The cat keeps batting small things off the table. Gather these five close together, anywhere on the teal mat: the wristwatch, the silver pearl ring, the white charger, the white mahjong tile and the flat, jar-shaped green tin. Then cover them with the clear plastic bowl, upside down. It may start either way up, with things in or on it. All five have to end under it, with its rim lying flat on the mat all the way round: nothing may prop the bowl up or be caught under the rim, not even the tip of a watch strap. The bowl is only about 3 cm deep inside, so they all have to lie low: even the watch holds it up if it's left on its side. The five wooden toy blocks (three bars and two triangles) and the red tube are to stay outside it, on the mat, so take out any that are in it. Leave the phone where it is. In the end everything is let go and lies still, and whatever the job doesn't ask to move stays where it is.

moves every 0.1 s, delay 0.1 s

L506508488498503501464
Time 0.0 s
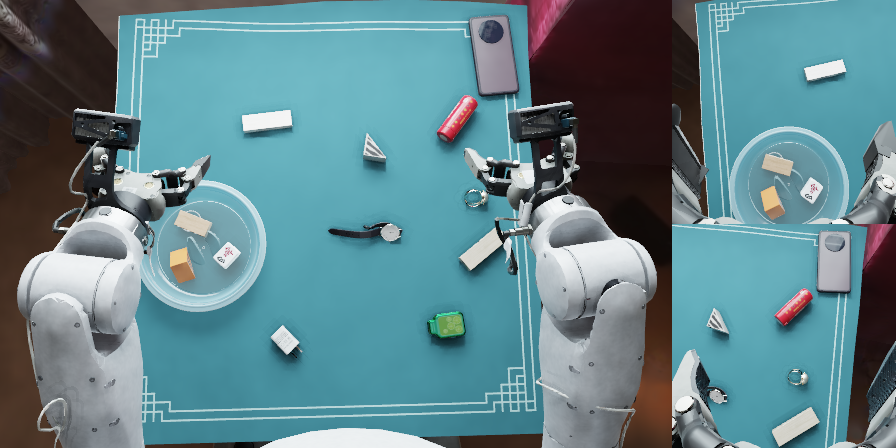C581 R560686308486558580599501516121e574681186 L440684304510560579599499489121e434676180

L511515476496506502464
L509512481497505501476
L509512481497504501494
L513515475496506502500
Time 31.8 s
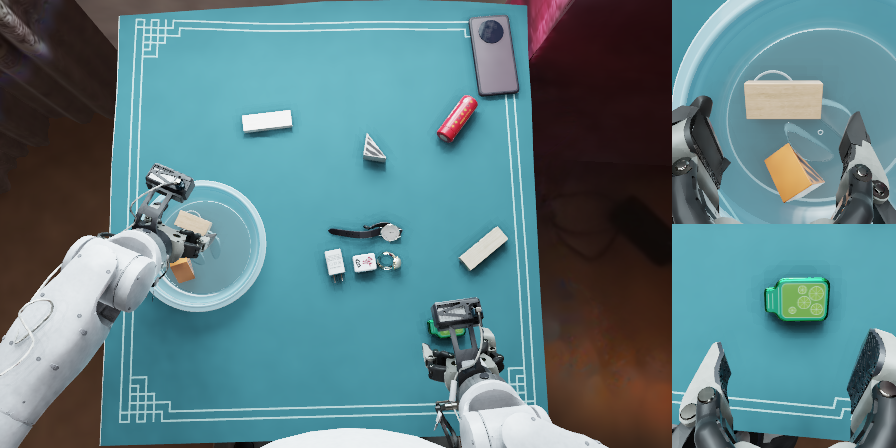C581 R549733236494591542599500514092e619652174 L435743285516591539593500463087e392656195

L501508503
L502507503
L501507503
L501506503
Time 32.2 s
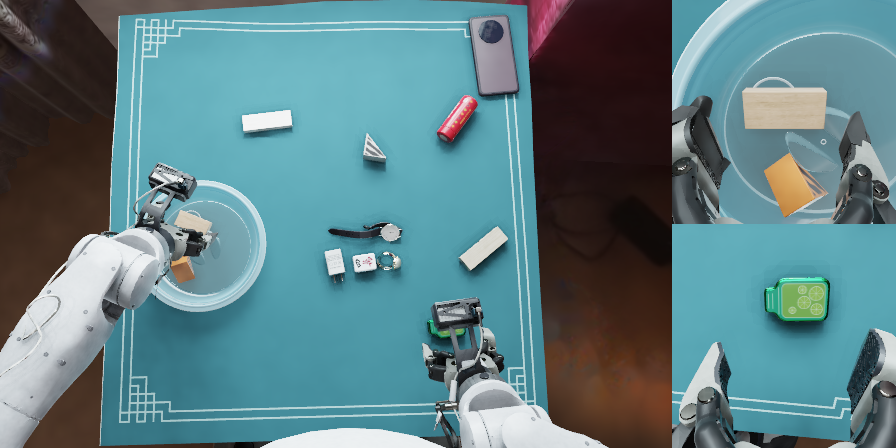C581 R549733236494591542599500514092e619652174 L435746286516591539593500463087e393657196

L500503502
hold
hold
hold
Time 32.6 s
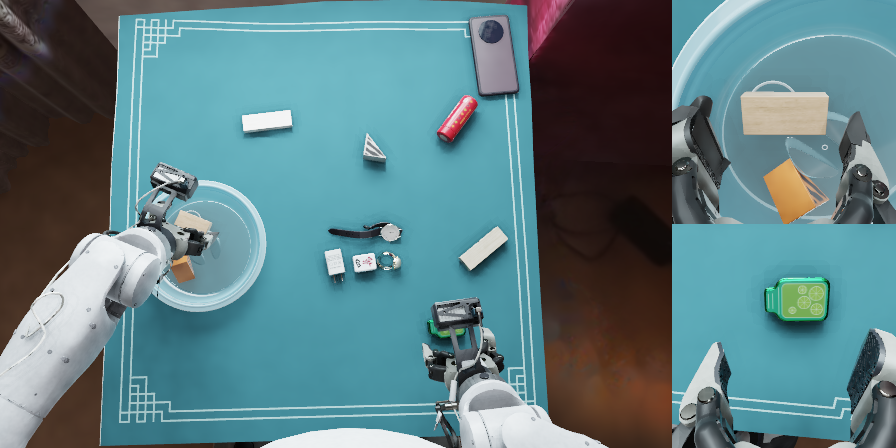C581 R549733236494591542599500514092e619652174 L435747287516591539593500463087e394658197

L501500501501500500460
L501500500500500500460
L500500499500500500460
L500500499500500500460
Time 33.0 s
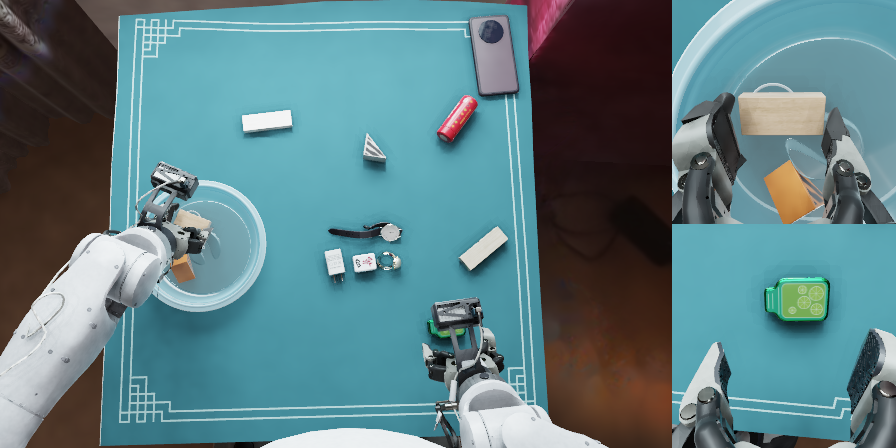C581 R549733236494591542599500514092e619652174 L435747287516591539593500463061e394658197

L500500500500500500460
L500500500500500500460
L500486500
L500473500
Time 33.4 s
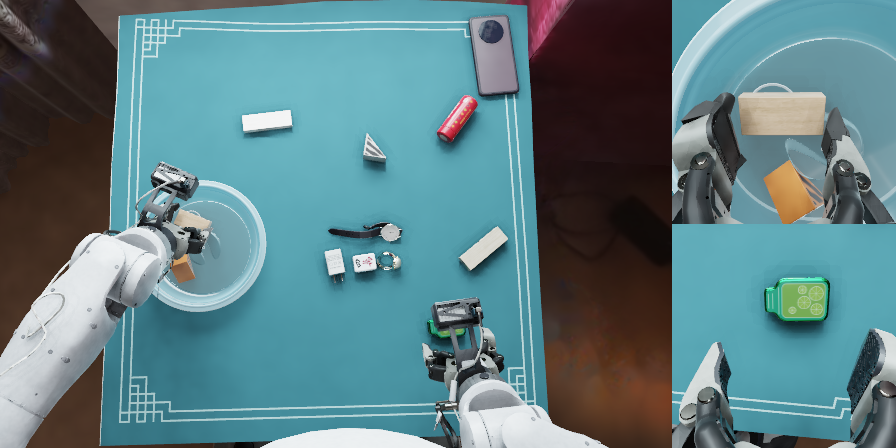C581 R549733236494591542599500514092e619652174 L435746287516591539593500462061e394657197

L500465519
L500465534
L502475544
L502487543
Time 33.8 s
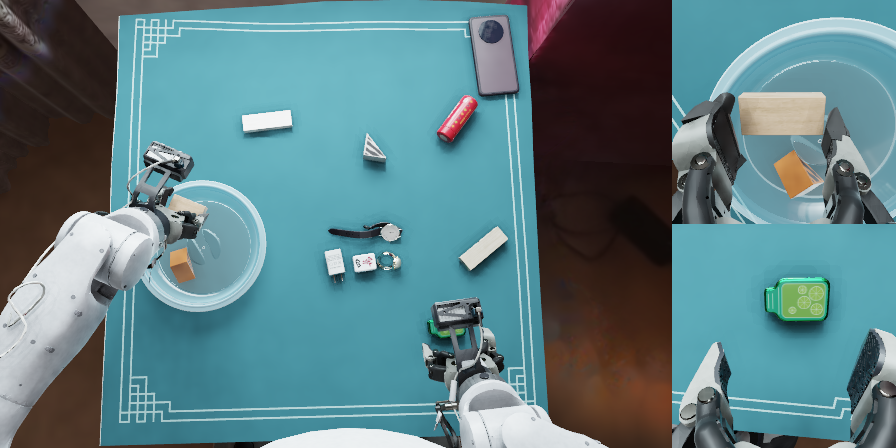C581 R549733236494591542599500514092e619652174 L436735294516591538593500462061e393656201

L502495536
L502501536
L501506537
L502508534
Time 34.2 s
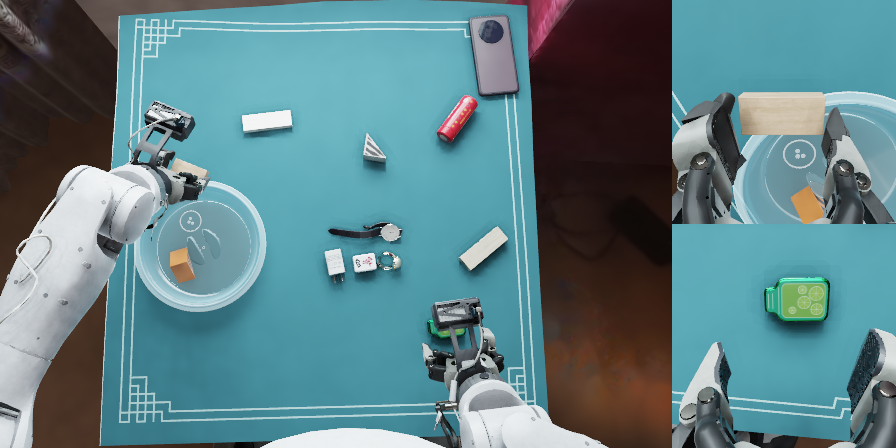C581 R549733236494591542599500514092e619652174 L436734309516591539593500462061e399658212

L501512528
L501516520
L500517514
L500513512
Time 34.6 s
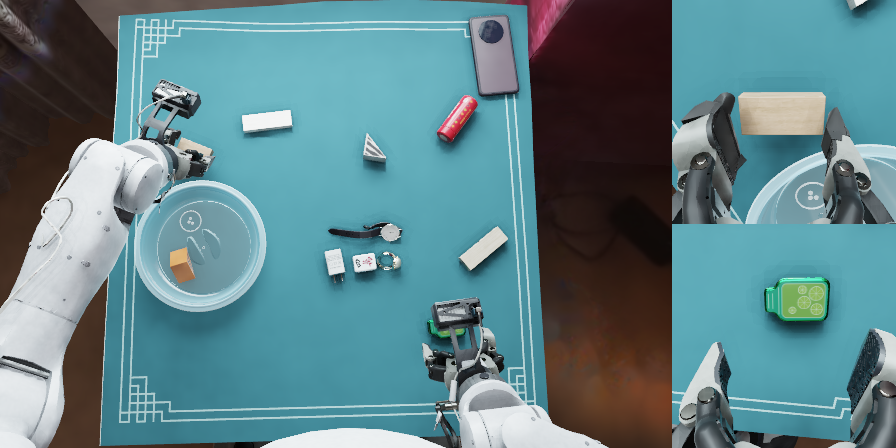C581 R549733236494591542599500514092e619652174 L437740318516591539593500462061e406659221

L500510510
L501505507
L501505504
L500506503
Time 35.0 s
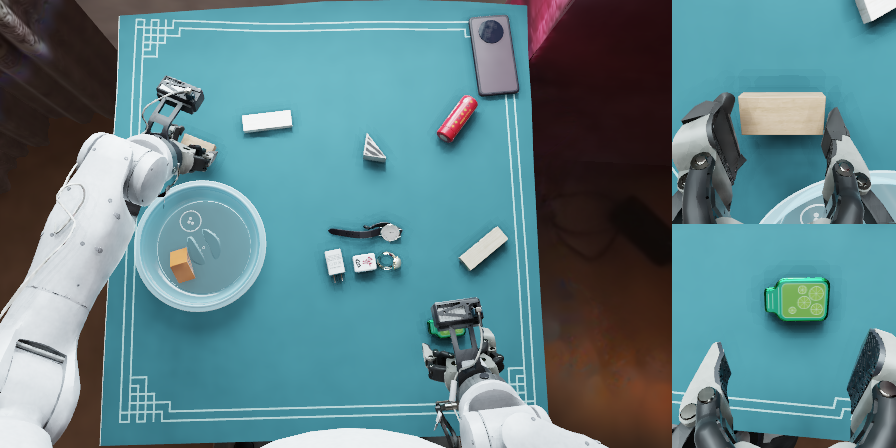C581 R549733236494591542599500514092e619652174 L437744322516591539593500463061e410659225

L500507502
L500507502
L501506502
L500506502
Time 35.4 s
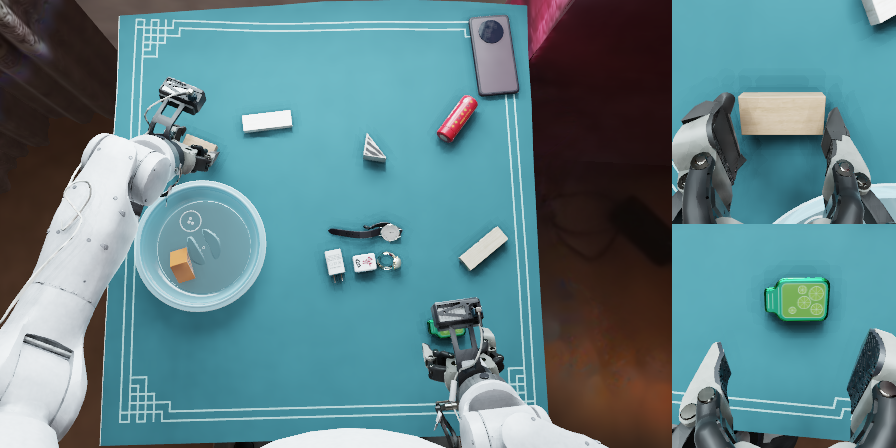C581 R549733236494591542599500514092e619652174 L437747322516591539593500463061e412659226

L500503502
hold
hold
hold
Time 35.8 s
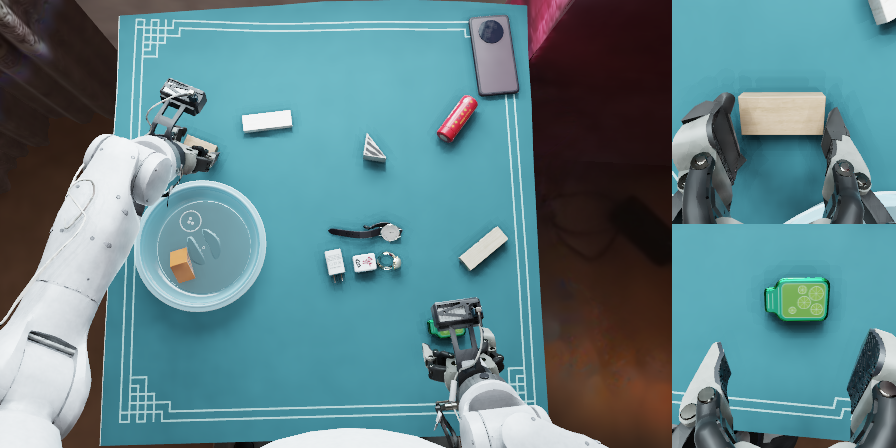C581 R549733236494591542599500514092e619653174 L437748322516591539593500463061e413659226

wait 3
R500508503 L500500500500500500514
R501515506 L500500500500500500510
R502520509 L500500500500500500508
R502521511e481514485
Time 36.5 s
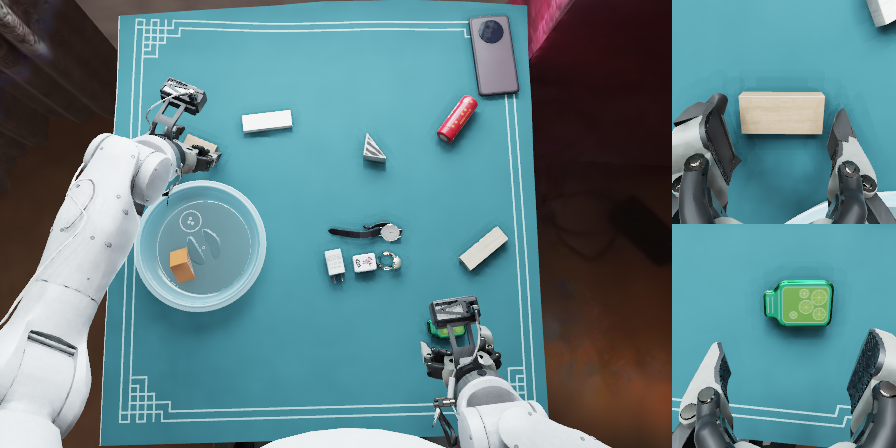C581 R549737237494591542599500514092e617654173 L437748323516591539593500463070e413659226

R502520510e479515482 L500485499
R503520506499503500500 L500471498
R502513503 L499476500
R501509504 L498483491499494500500
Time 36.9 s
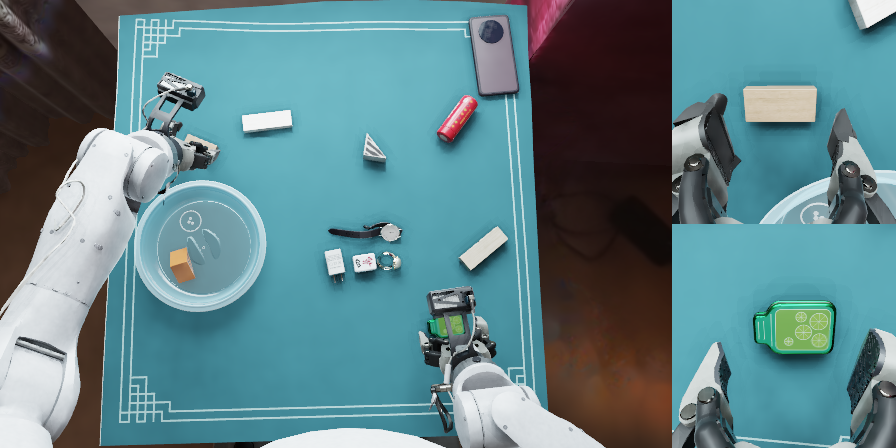C581 R549744240495591542599500514092e611659169 L437741323516591539592500462070e410658225

R500508505e490506493 L497486483497490500500
R501508505e489506492 L499486483498491499500
R501506502 L499490488498493499500
R501503500 L499493489498494499500
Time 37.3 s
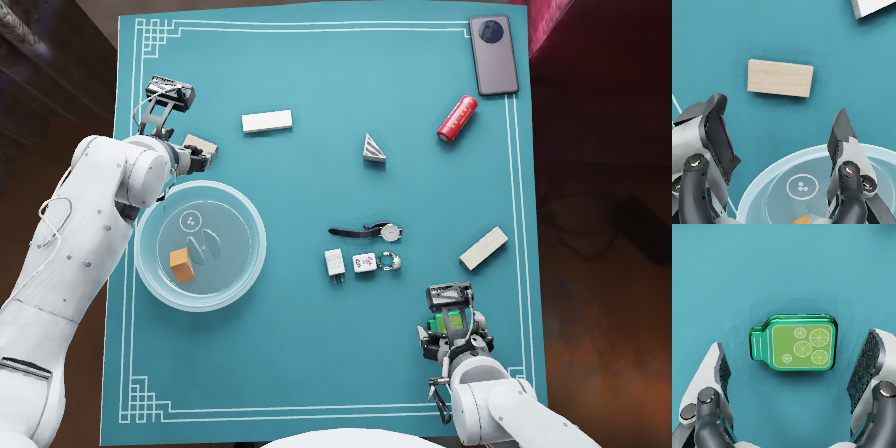C581 R549747243494590542599500513092e608661167 L436735317511592538596500473070e406659220

L499493491499495500500
L499494491499496500500
Re494502493 L499495493499496500500
Re493502492 L498496494499496500500
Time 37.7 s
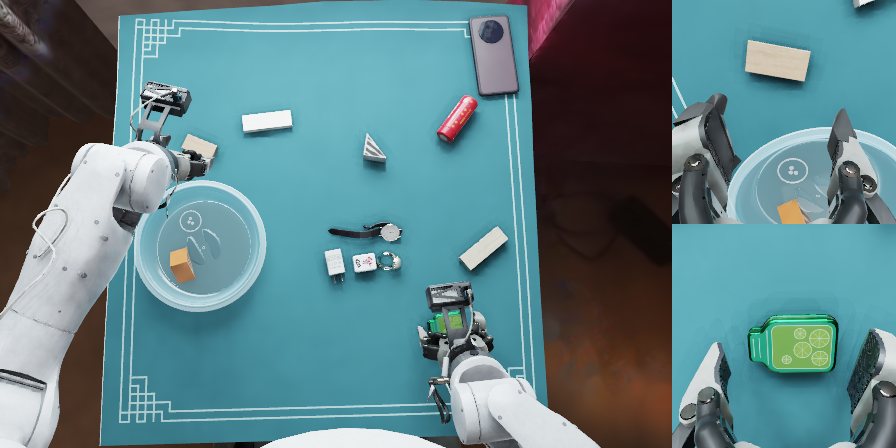C581 R549748243494590542599500513092e607661167 L436733314508592537598499479070e404659218

R500501498 L499496494499497499500
L498496493499497499500
L498496494499496500500
L499498496
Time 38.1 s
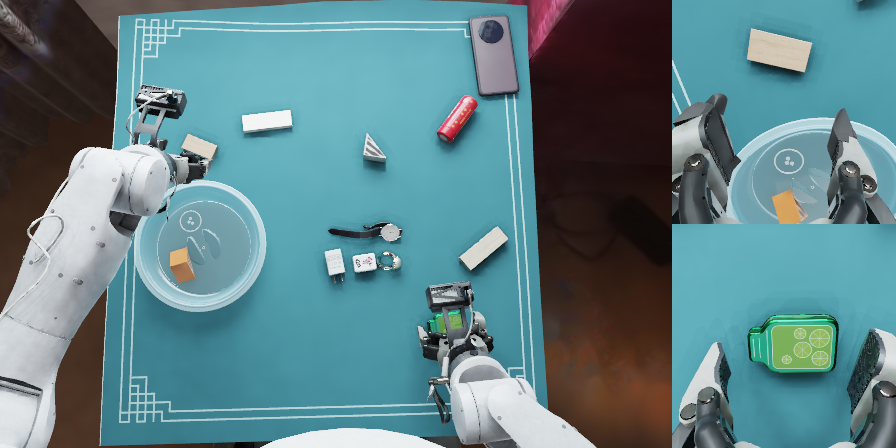C581 R549748242495591542599500513092e606661165 L436731312507593537599499484070e403659216

hold
hold
hold
hold
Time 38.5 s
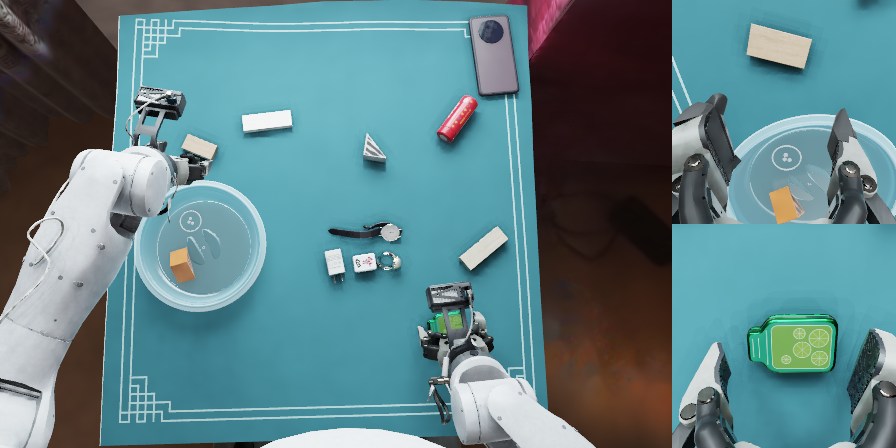C581 R549748242495591542599500513092e606661165 L436731311507593536599499485070e403659216

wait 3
R500500500500500500460 L500500500500500500473
R500500500500500500460 L500500500500500500473
R500500500500500500460 L500500500500500500483
R500500500500500500460
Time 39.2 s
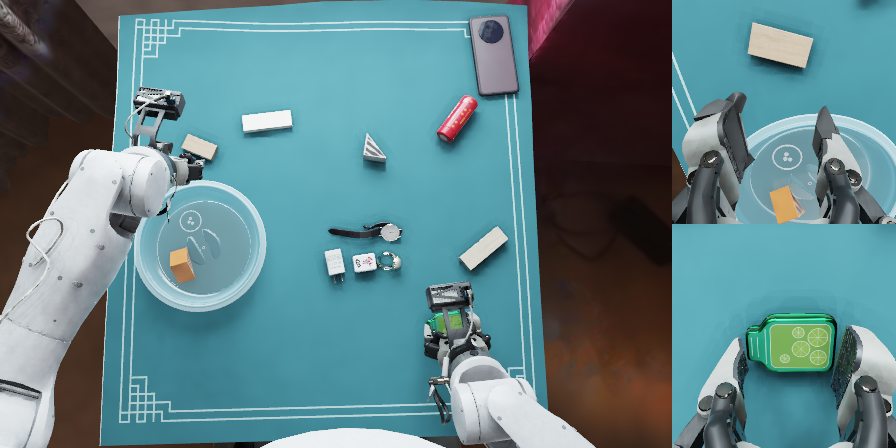C581 R549748242495591542599500513066e606661165 L436731311507593536599499485045e403659216

R500500500500500500460
R500500500500500500460
hold
R496486502 L499501489499497500500
R491472504 L497501477498494500500
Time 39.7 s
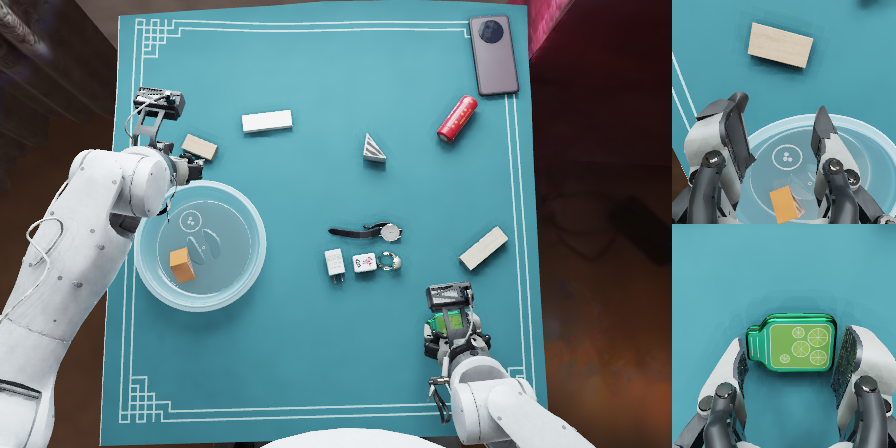C581 R549747242495591542599500513066e606662165 L436730311506593536599499487044e403659215

R491477506 L499502481498496500500
R485481510e489509499 L499501481499496500500
R478479511e480516501 L499500477499494500500
R470473515501502502490 L498502471497493500500
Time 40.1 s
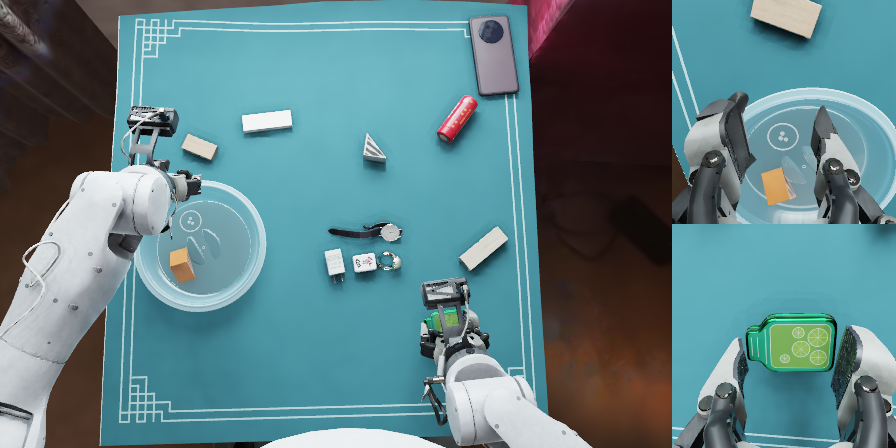C581 R546739244496591541599498513066e605663166 L435731303503594535600499495044e400660210

R479482511 L499502482498496500500
R476491513 L499501483499496500500
R471497515e464521504 L497500476499493500500
R464496518501501501490e455523505 L498501470498493500500
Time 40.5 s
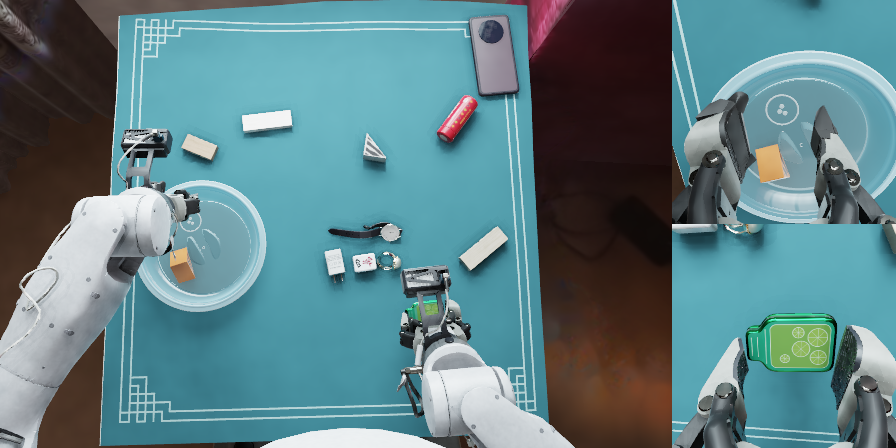C581 R536733248496591542599499512066e597669169 L434731294500595533600499504044e398660204

R474497511500503502490 L499501480498496500500
R474501512 L499501481498496500500
R471506515 L497500476499493500500
R466507517e459513508 L497502471498493500500
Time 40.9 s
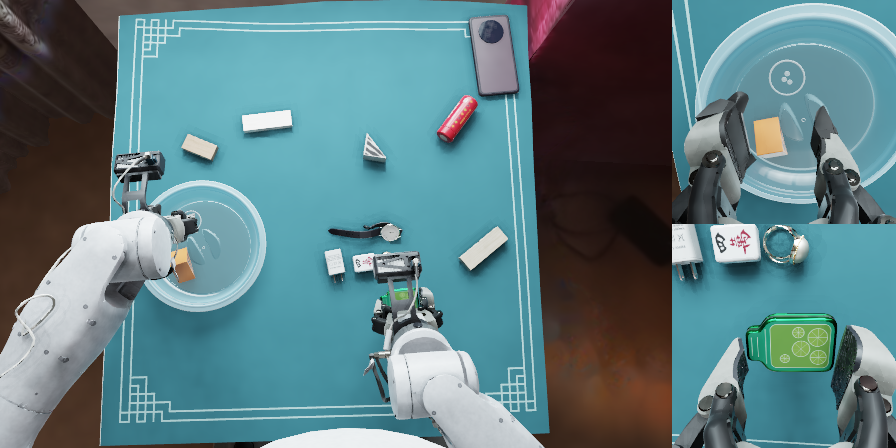C581 R526734253496591542599499510066e584675171 L433731284497595530599499513044e396659198

R477504512e466507500 L499502481498496500500
R485510505500502501490 L499501482499496500500e503504484
R491515504 L498500480499494500500e504504480
R493516503 L500502478498495499500
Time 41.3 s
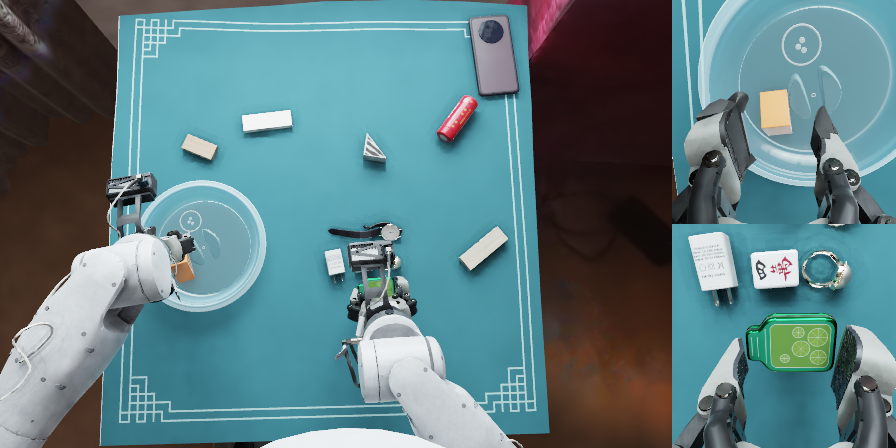C581 R518738257496591542600499510066e573678173 L431731276494596528598500521044e395659191

R493512504 L500501484499496499500
R496507503e490500498 L499500491
R498506502e491500496 L500500493499498500500
R499507500 L500500494e507505491
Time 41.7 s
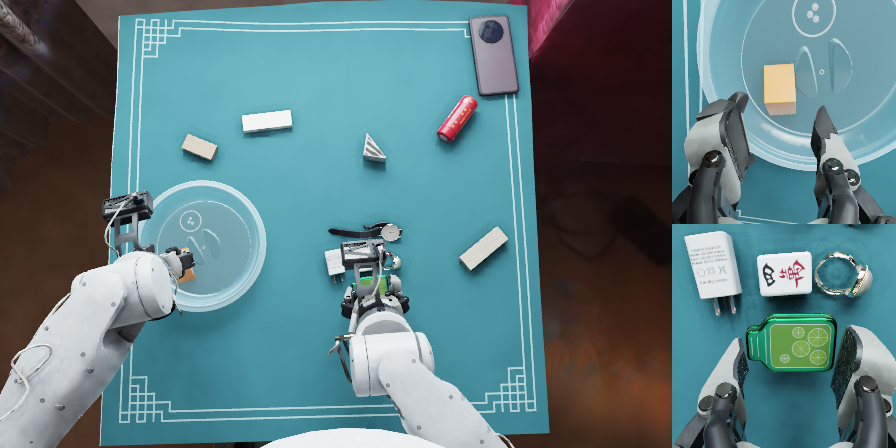C581 R516742259497590542600499510066e570679173 L431732270493596526597500526044e395660186

R499508499 L500501493e509506489
R499507500 L501501493499498499500
R500507500 L500501494
R500507500 L501500495500498500500
